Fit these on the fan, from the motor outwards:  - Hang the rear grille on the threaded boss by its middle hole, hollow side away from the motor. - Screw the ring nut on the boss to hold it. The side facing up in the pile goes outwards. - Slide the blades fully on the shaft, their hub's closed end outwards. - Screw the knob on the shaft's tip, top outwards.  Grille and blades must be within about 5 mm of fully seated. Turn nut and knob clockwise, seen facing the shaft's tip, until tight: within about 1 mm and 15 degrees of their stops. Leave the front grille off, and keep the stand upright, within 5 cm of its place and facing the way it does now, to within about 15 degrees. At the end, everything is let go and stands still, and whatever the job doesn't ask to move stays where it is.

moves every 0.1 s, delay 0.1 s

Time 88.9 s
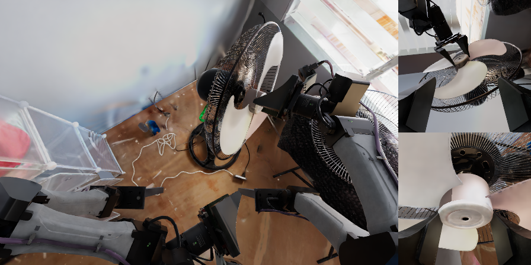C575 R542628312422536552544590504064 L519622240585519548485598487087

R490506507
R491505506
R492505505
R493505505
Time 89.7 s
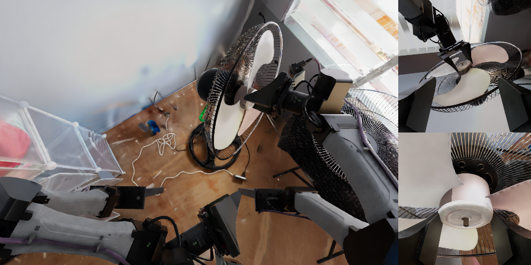C575 R537630316423536552544590504064 L519622240585519548485598487087

R497503501
R497503501
R497503501
R497503501
R497503501
R498503501
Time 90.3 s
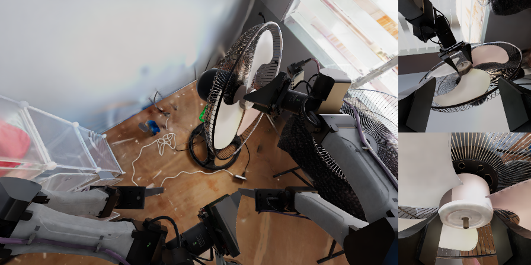C575 R537630316423535553544590503064 L519622240585519548485598487087

R498503501
R498503501
R498503500
R498502500
R498502500
R498502500
R498503500
R499502500500500500524
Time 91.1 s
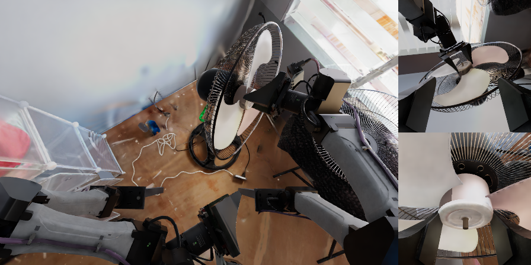C575 R537630316423535553543590503064 L519622240585519548485598487087

R500501499500500500524
R500501499500500499521
R504501500
R510500498
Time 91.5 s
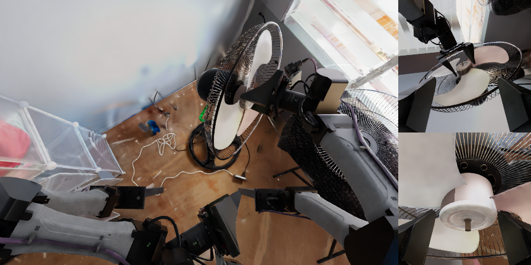C575 R535630316422535551543590504087 L519622240585519548485598487087

R514498495
R524495490
R533492485499502497500
R543493485499503494500
R545492486499504491500
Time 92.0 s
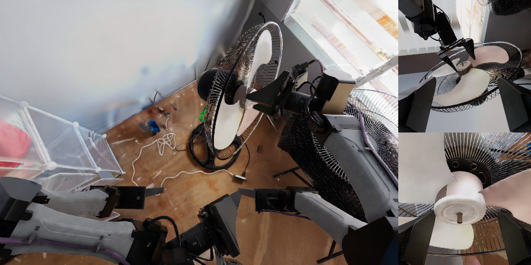C575 R543631315425537554545589501087 L519622240585519548485598487087

R544497494499504487500
R543504499498504484500
R535508500497504485500
R539517502494505484500
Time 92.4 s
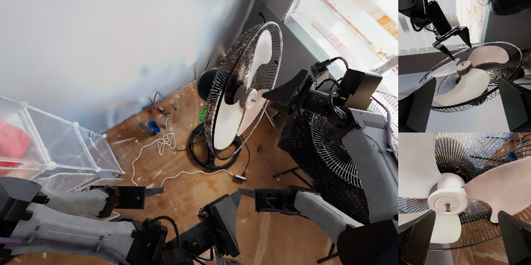C575 R555630317433545559556583500087 L519622240585519548485598487087

R544520501492506482500
R543517502493506482500
R546516499492505481472
R548516495490504480472
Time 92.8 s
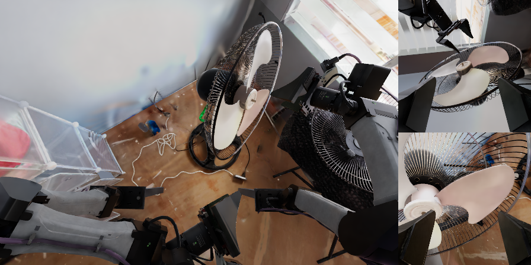C575 R565636320443557560567574494076 L519622240585519548485598487087

R546515493490504482482
R547516488489503482500
R548516483487501482500
R546514482487501483500
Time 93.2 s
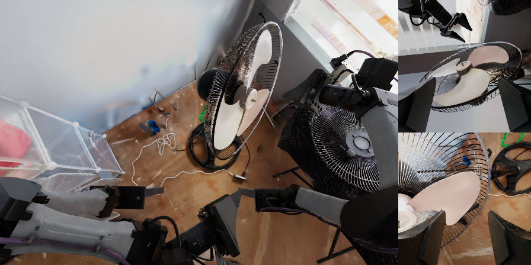C575 R576640322455568558577562487059 L519622240585519548485598487087

R546513478485499483500
R546513473484498483500
R544511473484497485500
R544511468483496486500
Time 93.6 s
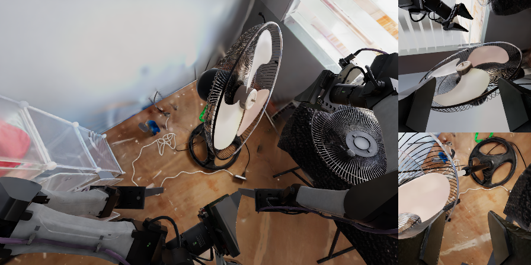C575 R591645320469580551587546481059 L519622240585519548485598487087

R544511464481495486500
R541510463481495488500
R540509460480494489500
R541508456479493489500
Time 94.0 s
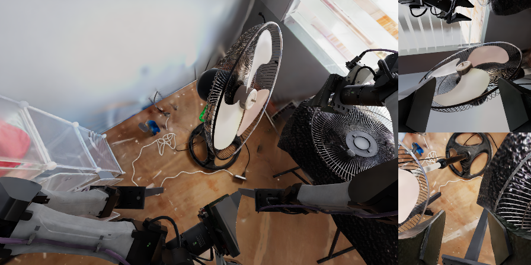C575 R602649317478589540593531480059 L519622240585519548485598487087

R537506457479493491500
R536505454478491492500
R536505451477490493500
R532504451478491495500
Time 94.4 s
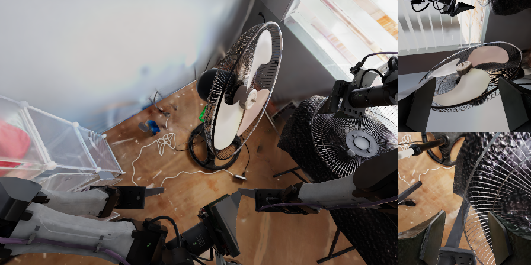C575 R614653311487595527597519482059 L519622240585519548485598487087

R532503448477490496500
R531503446475488497500
R527501449477489499500
R526501447476488500500
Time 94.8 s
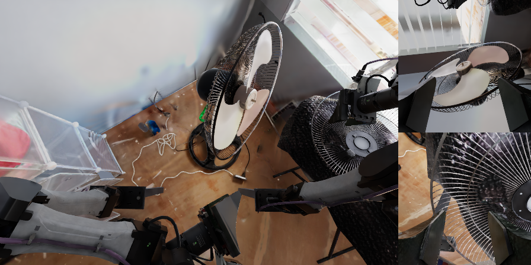C575 R624657303492599512599510488059 L519622240585519548485598487087

R523500446476488502500
R522498448477489503500
R514496455480491504500
R510494457482492504500
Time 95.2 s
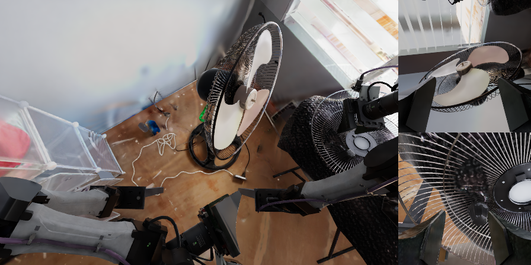C575 R631660296494600499600506494059 L519622240585519548485598487087

R507493460483492505500
R507493460483493506500
R506493461484494506500
R504492463485495506500
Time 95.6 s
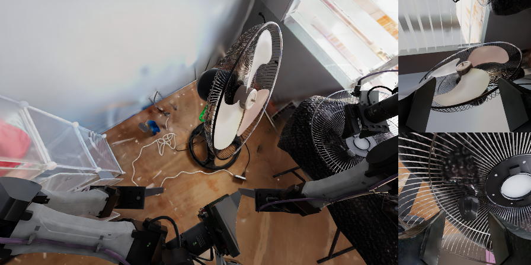C575 R635662292495599490600505500059 L519622240585519548485598487087

R502490465486496506500
R501491466486496507500
R501491466486496507500
R501492465486496507500
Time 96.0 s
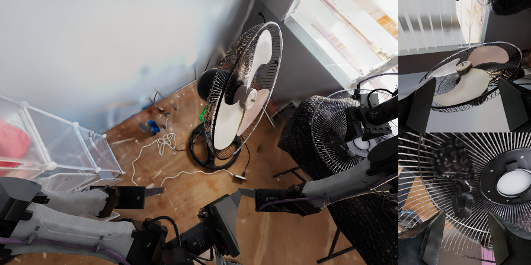C575 R637663290496599487600505503059 L519622240585519548485598487087

R499490467487497507500
R497489470488498507500
R495489471488499507500
R495489472489499507500
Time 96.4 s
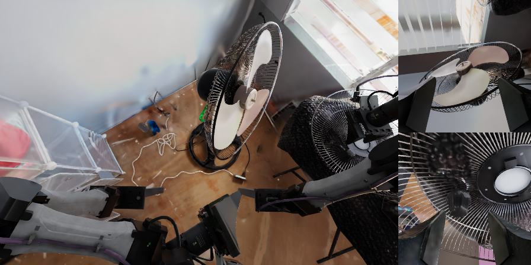C575 R638664288496599485600504505059 L519622240585519548485598487087

R495489473489499507500
R494488473489499507500
R493489475490499507500
R490491478491499507500
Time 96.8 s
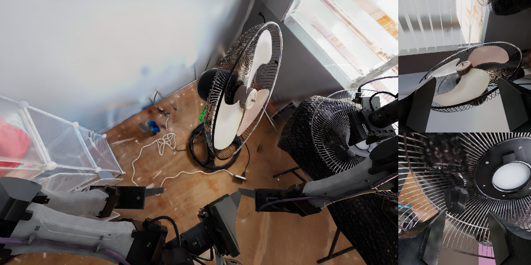C575 R639662285496598481600505505059 L519622240585519548485598487087

R488494483493499507500
R489495488494500506500
R491497492496500504500
R494498495497500503500
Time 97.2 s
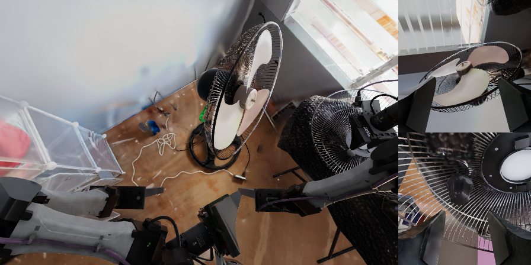C575 R637661282492597476599510505059 L519622240585519548485598487087

R496499497
R498500499
hold
hold
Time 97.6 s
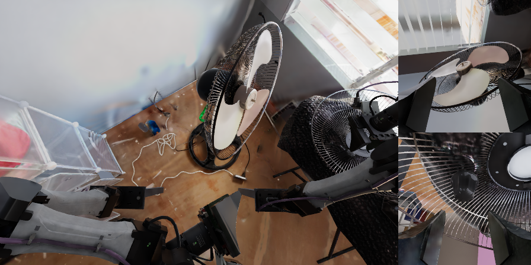C575 R636661281490596475599512505059 L519622240585519548485598487087

hold
R500506499
R499511497501500500500
R498520495
R498525494502501500500
R500525496504501499500
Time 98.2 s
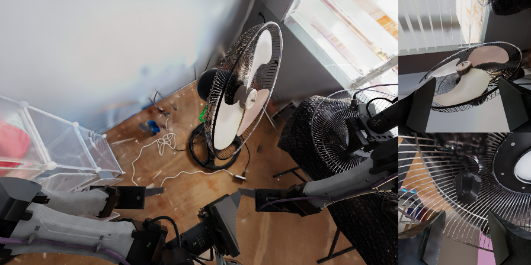C575 R634664278487595472599515505059 L519622240585519548485598487087

R504521500505500497500
R504519503505500497500
R504516505505500497500
R504515504505500497500
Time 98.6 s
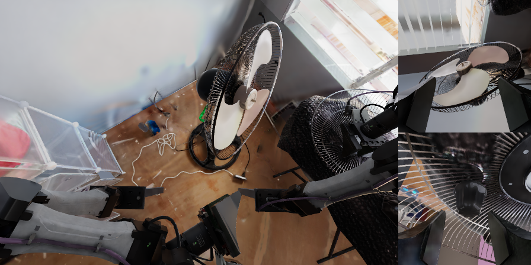C575 R634669277487595472599515505059 L519622240585519548485598487087

R503513503505500497500
R502512503504500498500
R503511503504500498500
R503510503504501498500
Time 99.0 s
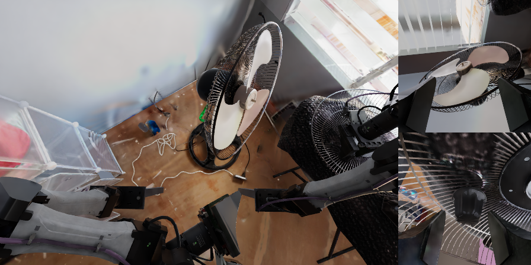C575 R634671277488595473599514505059 L519622240585519548485598487087

R502511502504501498500
R501510502504501498500
R501510503504500498500
R502508504504500498500
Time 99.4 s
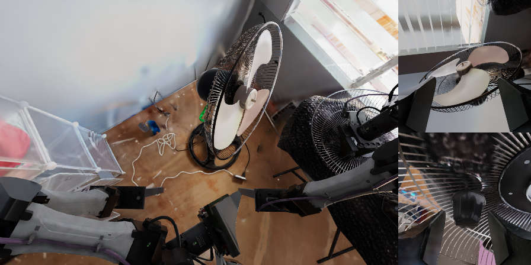C575 R634673276488596473599514505059 L519622240585519548485598487087

R502507504504500498500
R502506504503500498460
R502506504503500498460
R502506503503501499460
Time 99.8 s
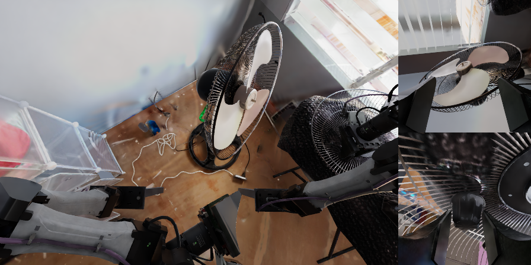C575 R634673276488596473599513505036 L519622240585519548485598487087

R501506503503501499465
R501505503503501499465
R501504503503500499465
R501502503
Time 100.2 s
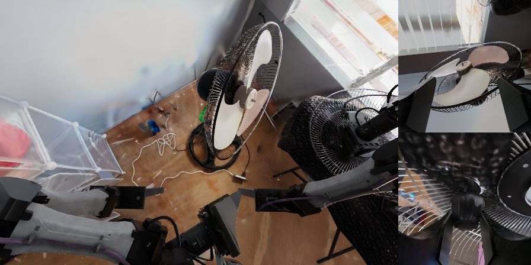C575 R634674276489596474599513505036 L519622240585519548485598487087

R502502503
R502501503
R501501503
R501501503
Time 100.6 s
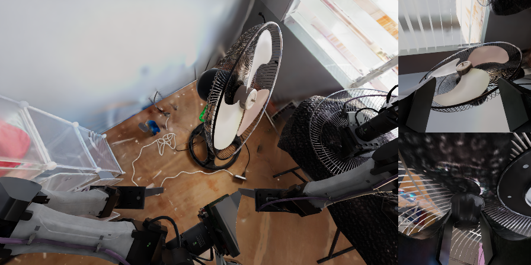C575 R634674276489596474599513505036 L519622240585519548485598487087

R501501503
R502500503
R501500502
R501500502
R501500502
R501500502
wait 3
R501500502
hold
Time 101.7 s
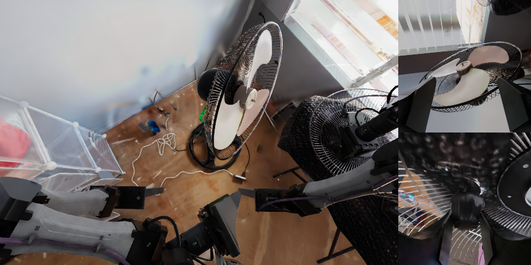C575 R634674276489596475599513505036 L519622240585519548485598487087

hold
R501495503
R502490504
R502477508502499500490
R502464512503498500490
R495451513506494500490
R482443506505490502490
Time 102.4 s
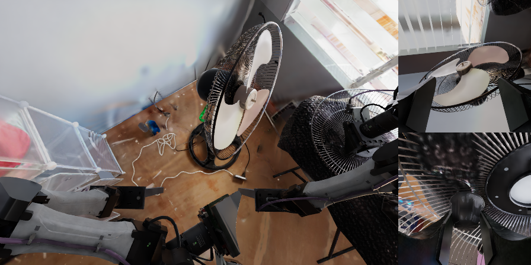C575 R638670283492598484599509507036 L519622240585519548485598487087

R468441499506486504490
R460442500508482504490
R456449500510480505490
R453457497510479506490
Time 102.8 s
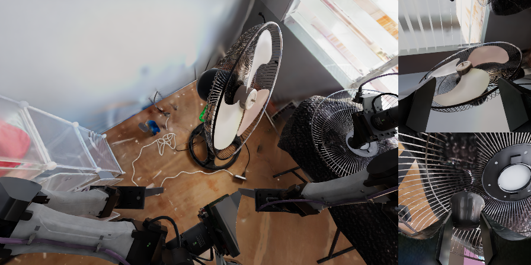C575 R633654288497600501597503524035 L519622240585519548485598487087

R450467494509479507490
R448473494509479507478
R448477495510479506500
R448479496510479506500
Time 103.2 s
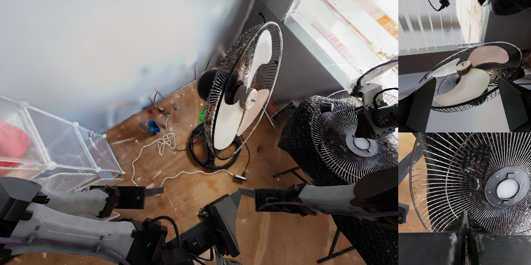C575 R621644291494598517590498544000 L519622240585519548485598487087

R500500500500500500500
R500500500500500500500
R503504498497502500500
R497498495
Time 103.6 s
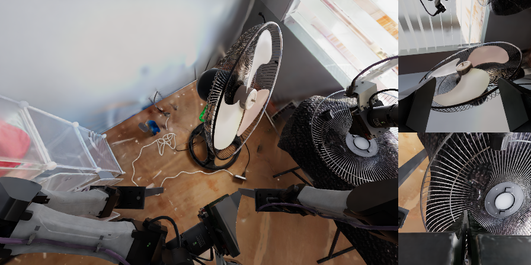C575 R618643293492597524587495550000 L519622240585519548485598487087

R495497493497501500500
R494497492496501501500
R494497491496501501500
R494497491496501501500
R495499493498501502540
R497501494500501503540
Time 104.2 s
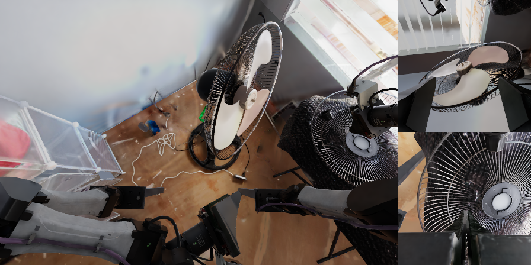C575 R619643294493597524586494550012 L519622240585519548485598487087

R499506498504500506540
R501512501508499510521
R505517506513498513515
R507521513517496515505
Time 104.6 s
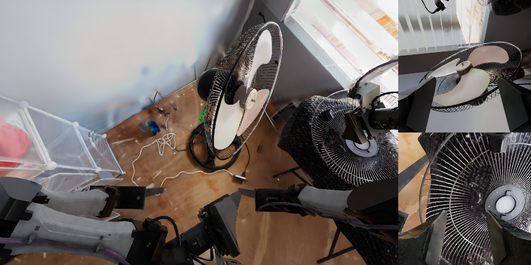C575 R619645292486595530587498549059 L519622240585519548485598487087

R509525518520495516500
R508528521521494517500
R508527522522494517500
R508525523524494517500
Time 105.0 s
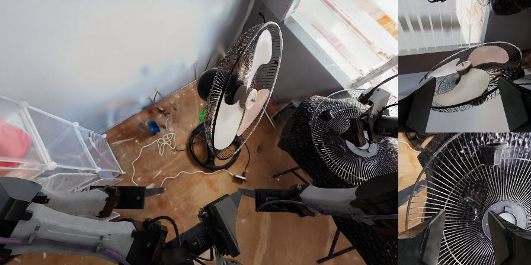C575 R623651296472584546586502550059 L519622240585519548485598487087

R508524522524494517500
R507523521524494518500
R505522519523495517500
R504517518522496514500
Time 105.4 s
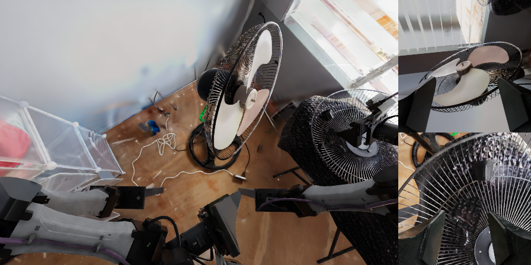C575 R626659300456568559584506554059 L519622240585519548485598487087

R505510517520497511500
R506506516517498508500
R505505513514500507500
R503505509511500507500
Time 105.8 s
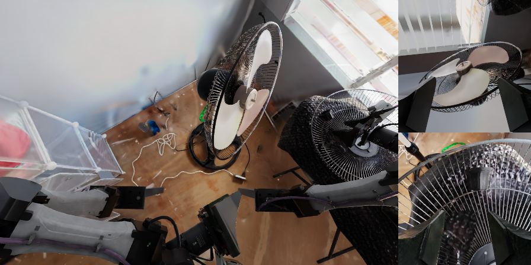C575 R628663303450554568582504557059 L519622240585519548485598487087

R503506507509501507500
R503507506507501507500
R502507505506501507500
R502507505506501506500
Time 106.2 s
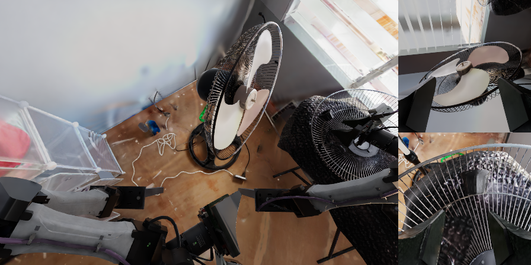C575 R628665304448548571581502558059 L519622240585519548485598487087

R502505504504501506500
R502503503503502505500
R502502502502502504500
R501501502502502504500
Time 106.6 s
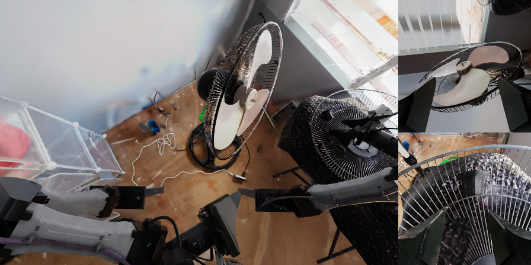C575 R628666304448545572581502558059 L519622240585519548485598487087

R501502501501501505500
R500502501501501505500
R500502500500501505500
R497501499499501504500
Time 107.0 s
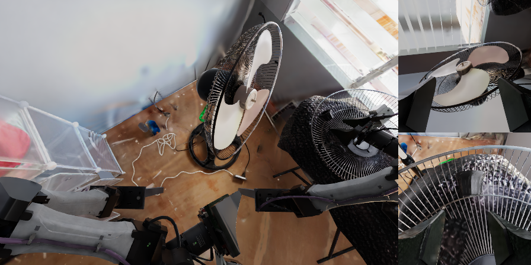C575 R629666305448544573582501557059 L519622240585519548485598487087

R497499499499501503500
R497498499
R497499498
R497499498
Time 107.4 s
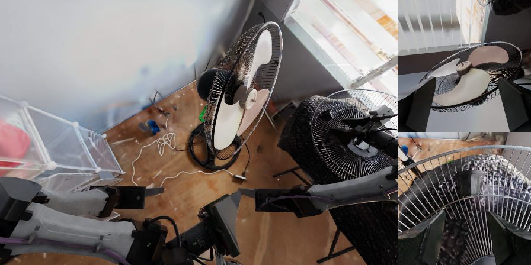C575 R629666305448543574582502557059 L519622240585519548485598487087

R498499499
hold
hold
hold
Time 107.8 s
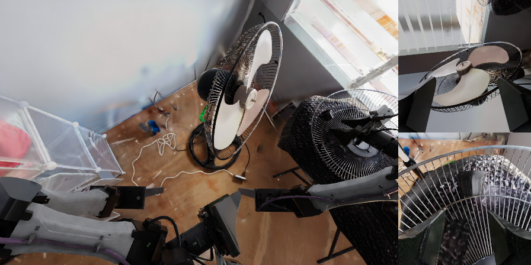C575 R629666305447543573582503557059 L519622240585519548485598487087

R499501502501498501500
R498502505503497502500
R497505513505495503500
R495508519507493503500
